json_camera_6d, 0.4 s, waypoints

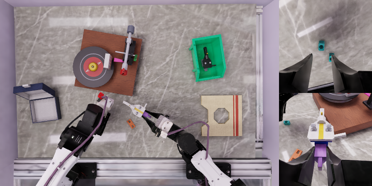R 23 87 759, -85 -51 13, 51 -86 1, 20. L -180 125 804, 11 -21 97, 90 43 -1, 37. Camera 856, -1 0 -100
{"right": {"position": [0.023, 0.087, 0.759], "rotation": [-0.104, -0.075, -0.992, 0.511, -0.860, 0.011], "gripper": 0.020}, "left": {"position": [-0.180, 0.125, 0.804], "rotation": [0.414, -0.879, -0.236, 0.904, 0.427, -0.007], "gripper": 0.037}}

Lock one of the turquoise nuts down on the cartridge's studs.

{"right": {"position": [0.023, 0.087, 0.759], "rotation": [-0.104, -0.075, -0.992, 0.511, -0.860, 0.011], "gripper": 0.000}, "left": {"position": [-0.180, 0.123, 0.811], "rotation": [0.422, -0.878, -0.226, 0.901, 0.434, -0.005], "gripper": 0.037}}
